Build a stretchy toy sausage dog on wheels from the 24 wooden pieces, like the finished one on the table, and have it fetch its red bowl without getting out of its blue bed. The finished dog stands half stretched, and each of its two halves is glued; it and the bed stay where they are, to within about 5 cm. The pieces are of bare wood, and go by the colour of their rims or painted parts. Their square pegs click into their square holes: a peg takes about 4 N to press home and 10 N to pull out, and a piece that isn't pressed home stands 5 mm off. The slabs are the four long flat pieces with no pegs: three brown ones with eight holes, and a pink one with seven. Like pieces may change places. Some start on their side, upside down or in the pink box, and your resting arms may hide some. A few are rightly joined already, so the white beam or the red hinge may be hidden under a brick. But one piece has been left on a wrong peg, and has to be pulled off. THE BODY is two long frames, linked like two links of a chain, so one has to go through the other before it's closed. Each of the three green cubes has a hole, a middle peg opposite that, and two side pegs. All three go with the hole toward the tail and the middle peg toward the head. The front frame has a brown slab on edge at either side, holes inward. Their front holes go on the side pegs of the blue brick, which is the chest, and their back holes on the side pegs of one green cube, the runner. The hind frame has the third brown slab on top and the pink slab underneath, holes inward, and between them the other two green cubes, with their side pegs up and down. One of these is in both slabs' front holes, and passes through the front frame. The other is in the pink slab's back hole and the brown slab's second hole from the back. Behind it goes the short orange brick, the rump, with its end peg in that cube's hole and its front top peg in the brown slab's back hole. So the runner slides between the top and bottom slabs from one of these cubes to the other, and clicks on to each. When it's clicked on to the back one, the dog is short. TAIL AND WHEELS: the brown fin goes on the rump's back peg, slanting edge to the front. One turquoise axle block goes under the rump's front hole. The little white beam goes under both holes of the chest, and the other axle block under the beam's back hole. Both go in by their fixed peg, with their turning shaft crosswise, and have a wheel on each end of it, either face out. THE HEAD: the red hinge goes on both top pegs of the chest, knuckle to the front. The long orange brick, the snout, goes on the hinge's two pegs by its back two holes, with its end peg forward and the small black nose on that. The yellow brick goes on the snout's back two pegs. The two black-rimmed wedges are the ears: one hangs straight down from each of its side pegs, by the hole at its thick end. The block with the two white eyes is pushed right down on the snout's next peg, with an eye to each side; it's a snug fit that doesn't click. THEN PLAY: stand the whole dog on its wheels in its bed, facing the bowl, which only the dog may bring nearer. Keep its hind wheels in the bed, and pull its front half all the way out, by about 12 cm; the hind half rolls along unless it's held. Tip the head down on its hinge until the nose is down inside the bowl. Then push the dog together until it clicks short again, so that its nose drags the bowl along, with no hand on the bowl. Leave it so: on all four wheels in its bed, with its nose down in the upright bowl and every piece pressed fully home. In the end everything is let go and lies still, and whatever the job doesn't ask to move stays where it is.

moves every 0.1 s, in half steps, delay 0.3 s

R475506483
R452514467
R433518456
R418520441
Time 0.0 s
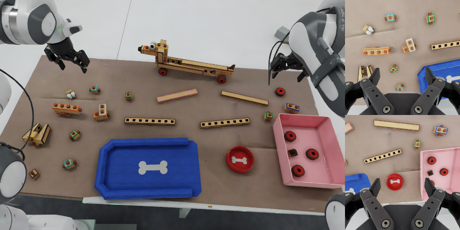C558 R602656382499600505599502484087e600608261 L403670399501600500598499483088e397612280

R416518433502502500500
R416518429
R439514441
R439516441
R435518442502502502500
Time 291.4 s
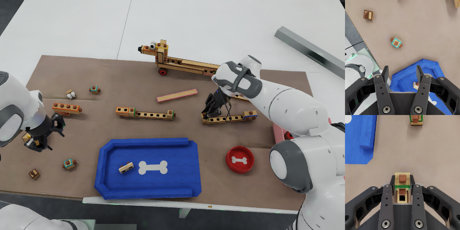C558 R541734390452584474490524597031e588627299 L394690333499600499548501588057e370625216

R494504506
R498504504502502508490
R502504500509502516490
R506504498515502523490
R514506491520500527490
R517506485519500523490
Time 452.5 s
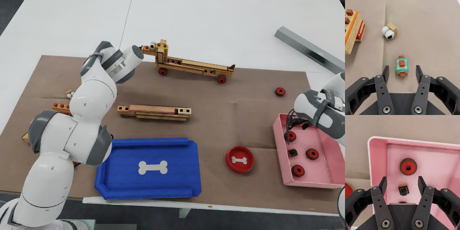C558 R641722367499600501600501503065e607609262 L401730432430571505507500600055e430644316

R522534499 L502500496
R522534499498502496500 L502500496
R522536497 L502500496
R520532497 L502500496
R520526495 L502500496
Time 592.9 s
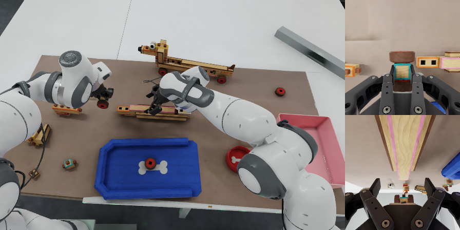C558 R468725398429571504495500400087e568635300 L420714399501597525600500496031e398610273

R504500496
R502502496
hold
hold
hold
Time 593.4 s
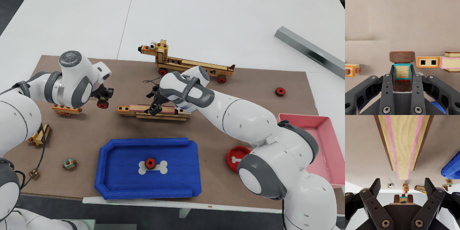C558 R468724398429571503495500400087e568635300 L420714399501597525600500496031e398610273

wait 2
R488522503
R478540503
R470554504
R470550508
R469550512
R467544516
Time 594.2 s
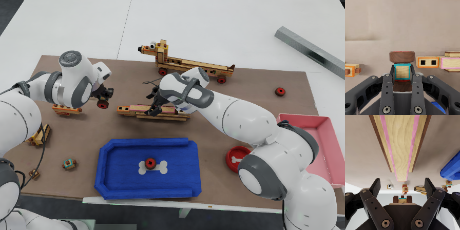C558 R468726397430571503495499400087e568635300 L420714399501597525600500496031e398610273

R467538520
R465532522502500506500
R467526522502500508500
R467524522502500508500
R467524522502500508500
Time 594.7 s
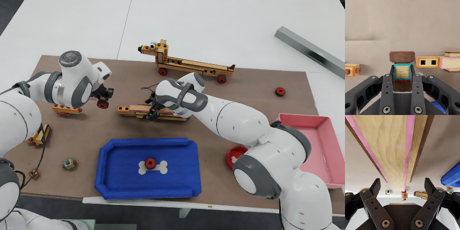C558 R466733395432573503495499400087e565638301 L420714399501597525600500496031e398610273

R465524522502498508500
R465524522502498508500
R469520522502498508500
R471516522502500508500
R475510521502500508500
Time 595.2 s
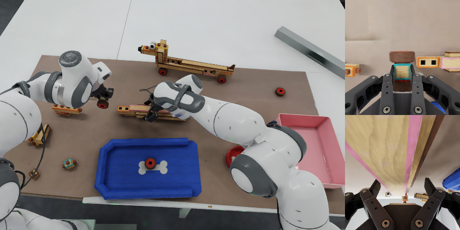C558 R465736395432573503494499400087e564640302 L420714399501597525600500496031e398610273

R475508519502500508500
R475506519502500508492
R475508519502500508492
R479506517502500508493
R483504515502500506500
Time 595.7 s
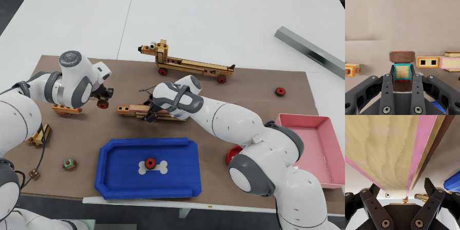C558 R464738396432573503494499400087e563641303 L420714399501597525600500496031e398610273

R491500511
R496496506
R500492502
R502492498
R504496496
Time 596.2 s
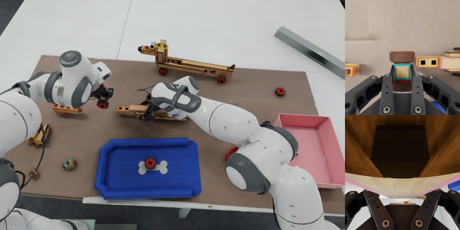C558 R461740398430571504494500400079e562645304 L420714399501597525600500496031e398610273

R504498494
R506498494500498500460
R506498494500498500460
R506498494498500500460
R506500494498500500460
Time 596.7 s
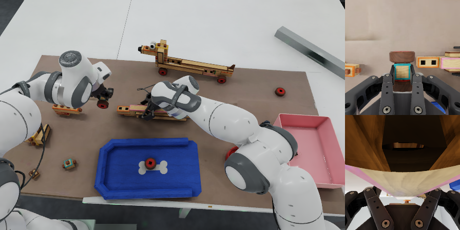C558 R460739399430571504494500400079e562645305 L420714399501597525600500496031e398610273

R506500494498500500460
R506500494498500500460
R506500494
R506500494
R506500494
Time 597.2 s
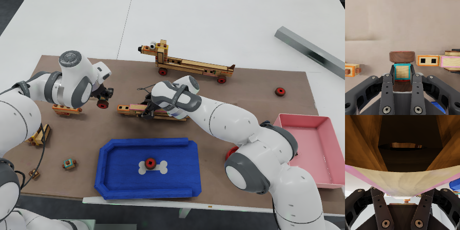C558 R460739399429571504495500400064e562645305 L420714399501597525600500496031e398610273

R506500494
R504500494
R504500496
hold
hold
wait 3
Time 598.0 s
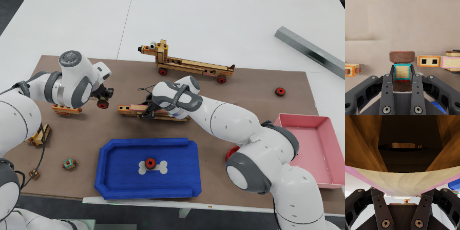C558 R461739398429570503494499400064e563644305 L420714399501597525600500496031e398610273

L530500500494500506490
L558498501489500513490
L568494504489500515490
R498502500 L581500517487502521490
L584512527485502523490
L582522531483502525490
L560526537489502519490
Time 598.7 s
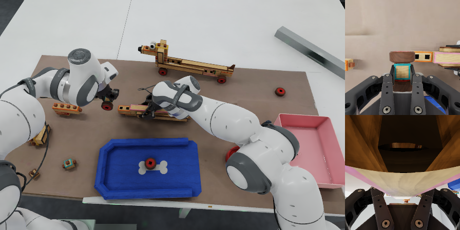C558 R461739398429570503494499400064e563644305 L428712396499598520600502496031e400611274

L544540538491502517490
R498504500 L526548535493502514490
R498504500 L516550529493502514490
R498504500 L516546527495502514490
R498504500 L511534525497502512490
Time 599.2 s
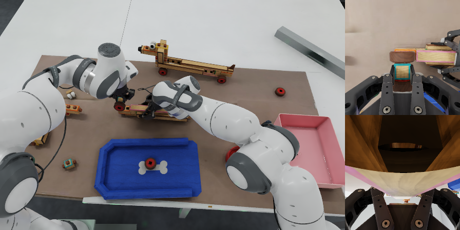C558 R461739398429570503494499400064e563644305 L441714396490599511599511495031e405613281

R498504500 L509532525499502510490
R498504500 L503530524500502508490
R498504500 L499530522500502506490
R498504500 L499532522500502506490
R498506500 L499534522
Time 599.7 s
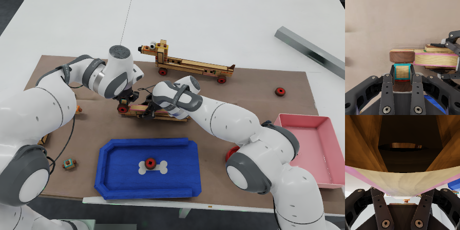C558 R461739398429570503494499400064e563644305 L443719397486599508599515494031e408615287

R498506500 L501532522
R498506500 L501528524504502504490
R498506500 L501524524504502504490
R498508500 L501520524504502504490
R498508500 L499518522504502504490
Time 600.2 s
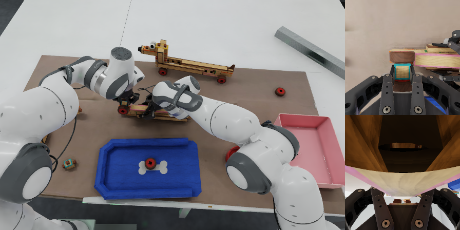C558 R461739398429570503495499400064e563644305 L443722396485599506599515494031e409616288

R498508500 L499518522504502504490
R498508500 L499518522504502504490
R498508500 L501518520
R498508500 L501514516
R498508500 L501506512
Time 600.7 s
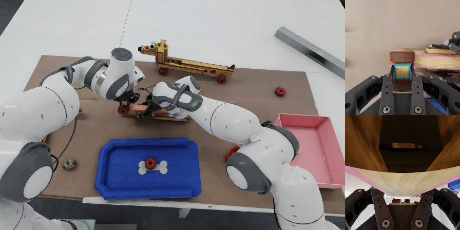C558 R461739398429570503495499400064e563644305 L443723397485599507599516494031e409616289

R498508500 L500498508
R498508500 L500494504
R498508500 L500494500
R498508500 L500496496
R498508500 L498498494
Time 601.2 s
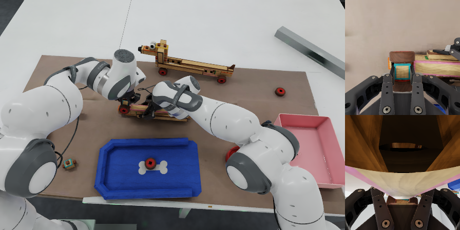C558 R461739398429570503495499400064e563644305 L444725399484598508598517494031e410617291

R498508500 L498500494
R498508500 L498500494
R498508500 L498500494
R498508500 L498500494
R498508500 L498500494
R498508500 L498498494
R498508500 L498498496
R498508500 L500498496
R498508500
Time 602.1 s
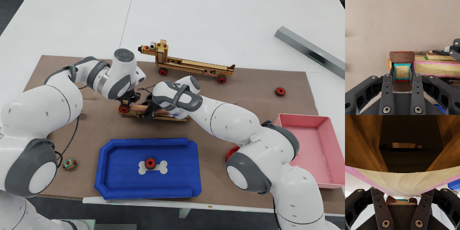C558 R461739398429570503495499400064e563644305 L444725400484598509598517494031e410617291

R498508500
R498508500
R498508500
R498508500
R498508500
R498508500
R498508500
R498508500
R498508500
R498508500
R498508500
R498508500
R498508500
R498508500
R498508500 L502500502500502508490
R498508500 L502500504501504516490
R498508500 L504500504501506522490
R498508500 L508500508502506526490
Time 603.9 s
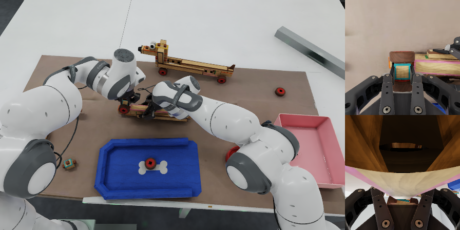C558 R461739398429570503495499400064e563644305 L443725399483598508598517493031e410617290

R498508500 L509500512501504518490
R498508500 L507502518501502512490
R498508500 L505510522
R498508500 L501518524
R498508500 L501520522
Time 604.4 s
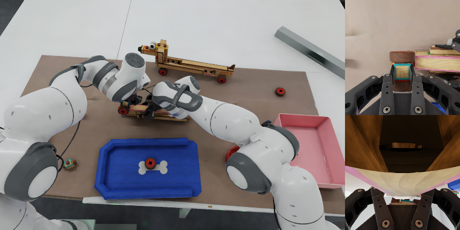C558 R461739398429570503495499400064e563644305 L443724397473596510595528490031e411617290

R498508500 L503522522
R498508500 L503520522
R498508500 L503520524
R498508500 L505518524
R498508500 L505518524
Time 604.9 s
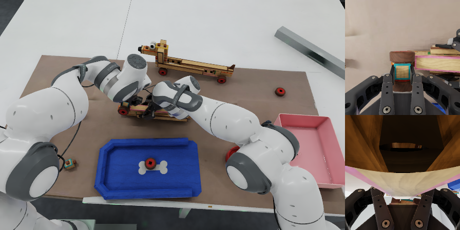C558 R461739398429570503495499400064e563644305 L443725397471595510595530490031e412617290

R498508500 L505518524
R498508500 L505520524
R498508500 L505520524
R498508500 L505520524
R498508500 L505520524
R498508500 L505520524
R498508500 L505518524
R498508500 L505518520
R498508500 L505516514
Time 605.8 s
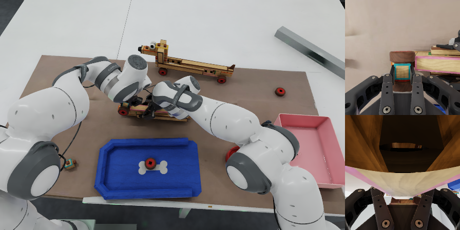C558 R461739398429570503495499400064e563644305 L443725397470595510595531490031e412618291

R498508500 L502516508
R498508500 L500514502
R498508500 L498514498
R498508500 L498514496
R498508500 L498510496
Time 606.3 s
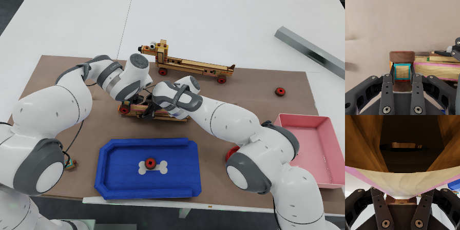C558 R461739398429570503495499400064e563644305 L444726400470595511595531490031e413619293

R498508500 L498506496
R498508500 L504506496
R498508500 L512506495
R498508500 L518506495
R498508500 L522506493
R498508500 L520506493
R498508500 L518504499
R498508500 L514504503
R498508500 L510504507
R498508500 L511504511
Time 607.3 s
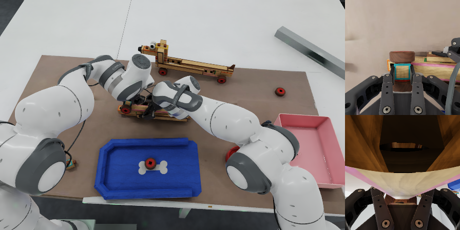C558 R461739398429570503495499400064e563644305 L446727400470595511594531490031e414619294

R498508500 L513504511
R498508500 L515504511
R498508500 L515504511
R498508500 L515504511
R498508500 L515504511
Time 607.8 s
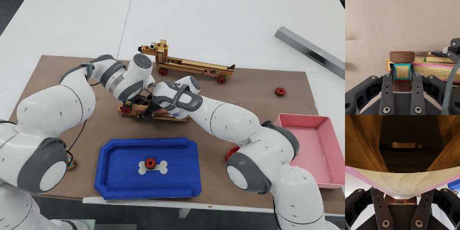C558 R461739398429570503495499400064e563644305 L446727400469594511594532490031e415620294

R498508500 L515504511
R498508500 L515504511
R498508500 L515504511
R498508500 L515504511
R498508500 L515504511
R498508500 L508504506504498492490
R498508500 L504504502507498488490
R498508500 L498504500509500485490
R498508500 L498504498509500485490
R498508500 L496506496513500481490
R498508500 L496506494515500479490
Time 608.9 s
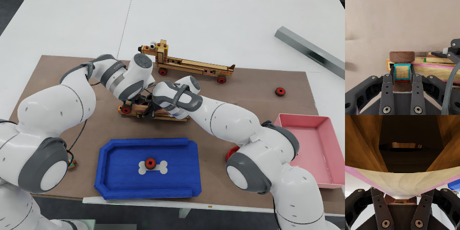C558 R461739398429570503495499400064e563644305 L446727400469594511594532490031e415620294

R498508500 L494508492517500477490
R498508500 L493508490515498477490
R498508500 L491508488513498479490
R498508500 L491510488511498481490
R498508500 L491510486509498483490
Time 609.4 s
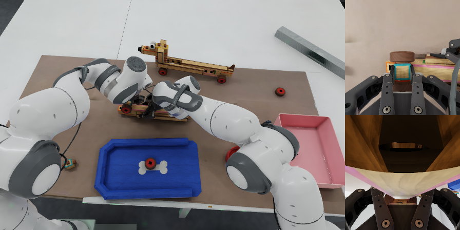C558 R461739398429570503495499400064e563644305 L446727401476595518596526491031e412618291

R498508500 L491510486507496484490
R498508500 L491512486507496484490
R498508500 L491512486507496484490
R498508500 L491512486505498484490
R498508500 L491514486505498486490
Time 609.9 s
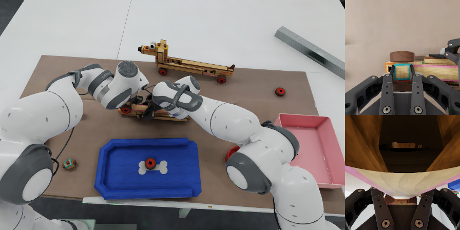C558 R461739398429570503495499400064e563644305 L446726401482595524598521492031e410616288

R498508500 L491514486503498488490
R498508500 L493514486501498490490
R498508500 L493514488500498492490
R498508500 L493514488500498492490
R498508500 L493514488498498492490
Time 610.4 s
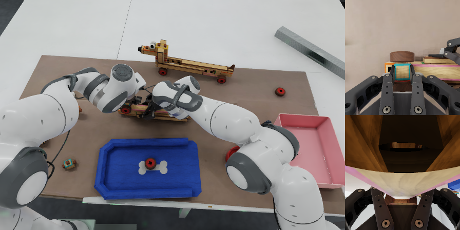C558 R461739398429570503495499400064e563644305 L445726401486595528598516493031e408615285

R498508500 L493514488498498492490
R498508500 L493514488498498492490
R498508500 L493514488498498492490
R498508500 L496510492498498496490
R498508500 L500506496496498500490
R498508500 L500506496496498496490
R498508500 L498506496496498492490
R498508500 L498506496495498488490
R498508500 L498506494495498484490
R498508500 L498506494495500482490
R498508500 L498508492497502482490
R498508500 L498508492497502482490
R498508500 L498508492499504482490
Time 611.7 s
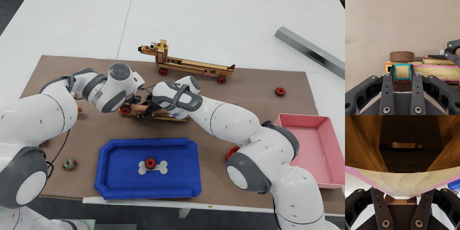C558 R461739398429570503495499400064e563644305 L445726401489596527599513495031e408614285

R498508500 L497510490499504482490
R498508500 L497510490499504482490
R498508500 L499510490499504484490
R498508500 L499512490501504486490
R498508500 L499512490501504490490
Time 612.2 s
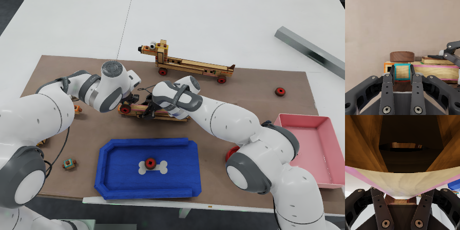C558 R461739398429570503495499400064e563644305 L445726401496597525600505496031e407614285

R498508500 L499512490502504492490
R498508500 L499512490500504492490
R498508500 L499512490500504492490
R498508500 L501512490500504494490
R498508500 L501512490500504494490
